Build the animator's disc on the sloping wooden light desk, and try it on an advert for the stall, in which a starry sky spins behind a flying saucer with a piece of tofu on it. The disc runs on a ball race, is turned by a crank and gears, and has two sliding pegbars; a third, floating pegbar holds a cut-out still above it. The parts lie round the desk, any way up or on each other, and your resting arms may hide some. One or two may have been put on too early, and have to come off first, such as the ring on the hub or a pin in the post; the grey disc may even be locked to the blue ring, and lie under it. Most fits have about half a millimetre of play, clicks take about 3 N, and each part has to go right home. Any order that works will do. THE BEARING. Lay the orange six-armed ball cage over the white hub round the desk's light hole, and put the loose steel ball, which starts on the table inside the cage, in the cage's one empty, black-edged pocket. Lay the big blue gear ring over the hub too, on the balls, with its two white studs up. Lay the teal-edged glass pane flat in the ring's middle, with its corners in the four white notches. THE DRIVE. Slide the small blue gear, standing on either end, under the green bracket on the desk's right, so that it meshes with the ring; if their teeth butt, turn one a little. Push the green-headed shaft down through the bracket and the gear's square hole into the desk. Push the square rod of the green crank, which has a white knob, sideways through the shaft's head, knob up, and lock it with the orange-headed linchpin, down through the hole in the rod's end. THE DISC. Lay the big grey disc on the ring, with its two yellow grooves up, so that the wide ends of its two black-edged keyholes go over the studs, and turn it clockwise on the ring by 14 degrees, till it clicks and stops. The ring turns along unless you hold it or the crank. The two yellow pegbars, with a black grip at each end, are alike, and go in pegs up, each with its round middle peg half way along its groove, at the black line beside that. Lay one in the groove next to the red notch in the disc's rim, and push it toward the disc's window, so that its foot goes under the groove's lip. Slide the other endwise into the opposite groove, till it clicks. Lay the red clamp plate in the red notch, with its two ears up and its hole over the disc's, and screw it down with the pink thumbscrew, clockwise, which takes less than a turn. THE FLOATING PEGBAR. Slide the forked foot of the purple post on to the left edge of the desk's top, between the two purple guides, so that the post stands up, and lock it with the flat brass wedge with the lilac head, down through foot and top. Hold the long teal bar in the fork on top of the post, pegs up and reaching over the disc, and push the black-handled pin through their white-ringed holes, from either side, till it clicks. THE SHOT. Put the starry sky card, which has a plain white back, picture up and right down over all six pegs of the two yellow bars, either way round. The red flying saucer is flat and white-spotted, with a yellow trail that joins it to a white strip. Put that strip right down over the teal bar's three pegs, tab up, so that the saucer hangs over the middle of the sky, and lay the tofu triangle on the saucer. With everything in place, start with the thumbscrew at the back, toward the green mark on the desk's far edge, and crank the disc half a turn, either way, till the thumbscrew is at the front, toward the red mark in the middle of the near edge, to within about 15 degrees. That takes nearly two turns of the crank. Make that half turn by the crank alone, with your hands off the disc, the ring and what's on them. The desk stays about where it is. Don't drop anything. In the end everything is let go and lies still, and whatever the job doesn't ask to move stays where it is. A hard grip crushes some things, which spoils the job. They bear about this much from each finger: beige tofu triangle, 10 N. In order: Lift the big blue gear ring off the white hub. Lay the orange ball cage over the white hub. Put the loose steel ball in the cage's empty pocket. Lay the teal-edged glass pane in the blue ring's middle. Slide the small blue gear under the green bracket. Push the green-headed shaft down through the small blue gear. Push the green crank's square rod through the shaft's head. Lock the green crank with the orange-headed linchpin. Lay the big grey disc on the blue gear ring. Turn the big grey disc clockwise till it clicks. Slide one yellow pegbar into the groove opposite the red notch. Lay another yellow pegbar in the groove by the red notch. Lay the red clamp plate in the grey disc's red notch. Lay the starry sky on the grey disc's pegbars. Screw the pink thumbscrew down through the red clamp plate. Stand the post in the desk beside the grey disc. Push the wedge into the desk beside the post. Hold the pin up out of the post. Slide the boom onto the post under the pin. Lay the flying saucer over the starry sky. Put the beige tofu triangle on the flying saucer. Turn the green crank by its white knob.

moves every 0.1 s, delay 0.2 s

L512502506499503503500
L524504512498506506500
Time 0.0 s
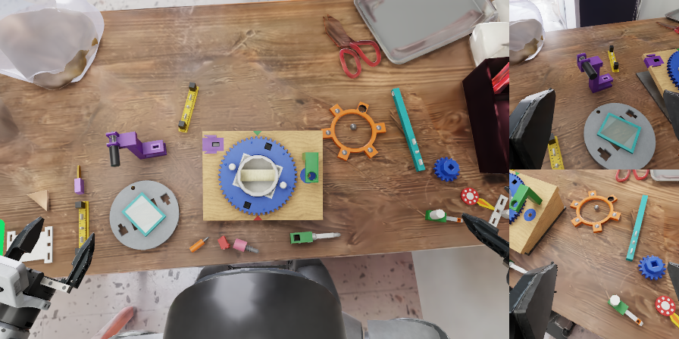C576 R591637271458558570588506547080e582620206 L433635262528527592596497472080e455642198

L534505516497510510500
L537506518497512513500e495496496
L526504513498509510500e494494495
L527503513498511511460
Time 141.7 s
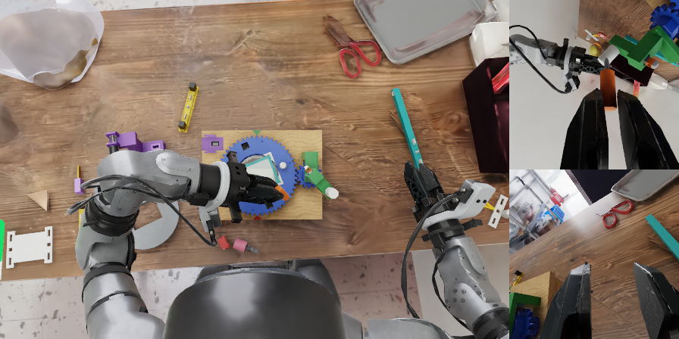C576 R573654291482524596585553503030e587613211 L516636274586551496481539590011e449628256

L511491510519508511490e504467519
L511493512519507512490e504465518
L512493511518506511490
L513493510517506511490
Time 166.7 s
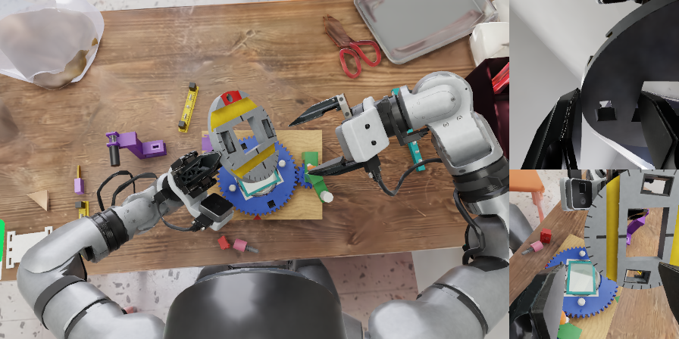C576 R518623288415550483461462584067e579608255 L495616287565429527549567556040e436623247

R489501500e498493504 L500493500
R491500499 L500494499
R491497499 L500495499
R492496500 L500496499
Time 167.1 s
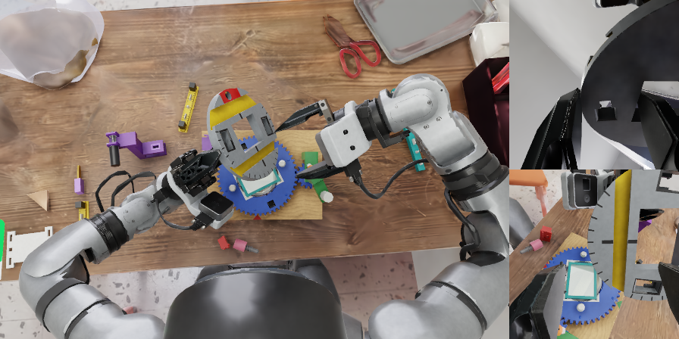C576 R514626287417552482459462583067e578608257 L495615287565428526550565557040e436624246

R492496500 L499498500e500505495
R492496500 Le500506495
R493497501
R494496501
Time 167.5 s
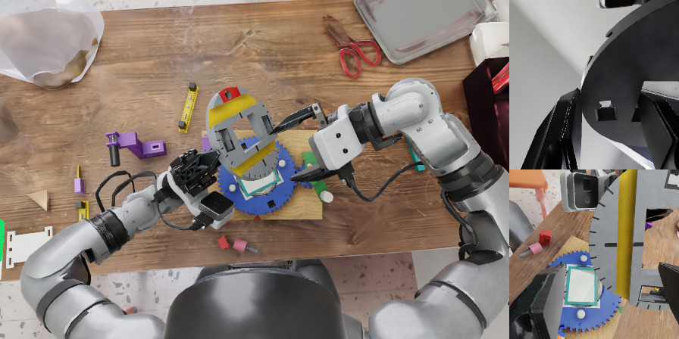C576 R512626286416551482459462583067e578608257 L495614287564427525551564557040e437624246

R496495502
R497495502
R498494502
R498494502
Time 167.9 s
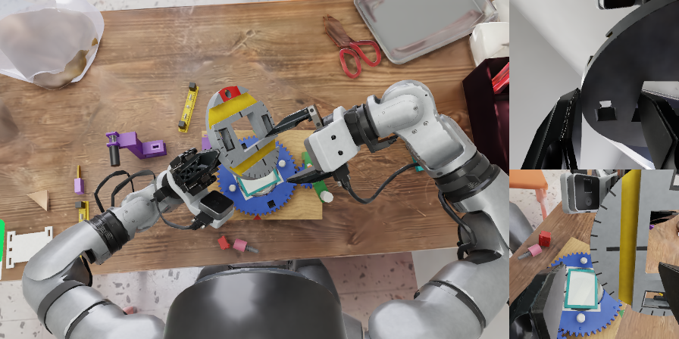C576 R511627286416552482459462583067e577608257 L495614287564427525551564558040e437625245

R498494502
R498495502
R499497502
R499498501
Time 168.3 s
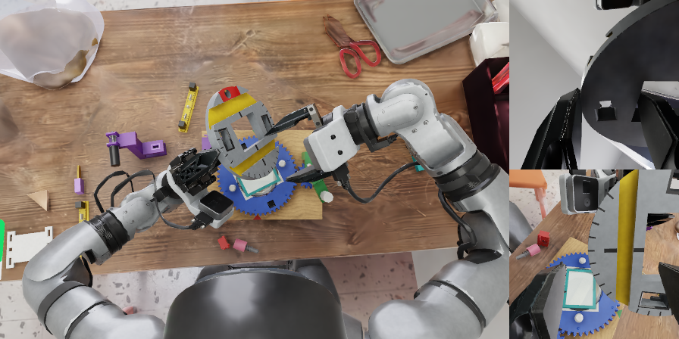C576 R511626286416552482458461582067e577608258 L495614287564427525550564558040e437625245

hold
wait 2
R494501500
R490504500500499500500
R490506499
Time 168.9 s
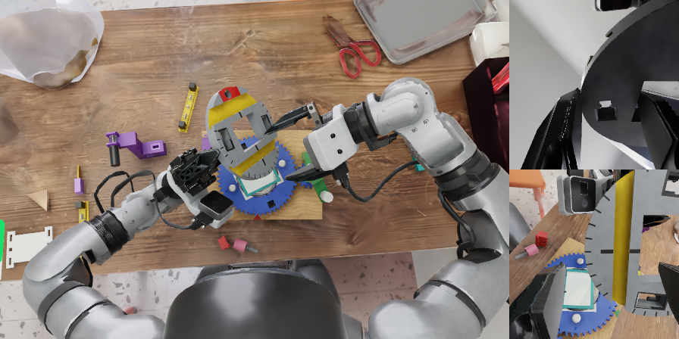C576 R510625287416551483459460582067e577608258 L495614287564427525551564558040e437625245

R492509499
R494508499
R494507498
R494507498
